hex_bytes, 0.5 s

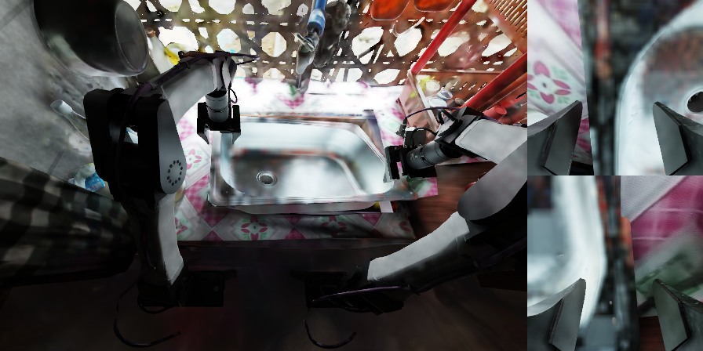R 437 544 253, 3 97 24, 100 -4 3, 70. L -140 500 370, -16 98 15, 99 14 9, 74. Camera 558, 0 90 43, 100 -1 0

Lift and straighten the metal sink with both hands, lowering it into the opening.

7EC7EC8487FC7FF7FAABA7E57A182980E804806A14
